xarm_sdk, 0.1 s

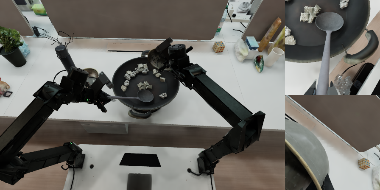R 432 -143 305, 93 1 -38, 24 -78 57, 5. L 205 134 257, 39 -56 -73, -80 -60 3, 15. Camera -178 -34 855, 56 4 -83, 4 -100 -2
right.set_servo_cartesian([432.3, -143.2, 305.1, 123.4, -46.5, 65.1])
right.set_gripper_position(49)
left.set_servo_cartesian([205.1, 133.6, 256.7, 177.8, -43.1, -51.8])
left.set_gripper_position(147)

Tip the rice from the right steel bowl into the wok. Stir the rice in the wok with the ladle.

right.set_servo_cartesian([432.4, -143.3, 305.2, 123.3, -46.5, 65.2])
right.set_gripper_position(0)
left.set_servo_cartesian([217.6, 107.0, 242.8, 177.9, -48.8, -54.0])
left.set_gripper_position(0)
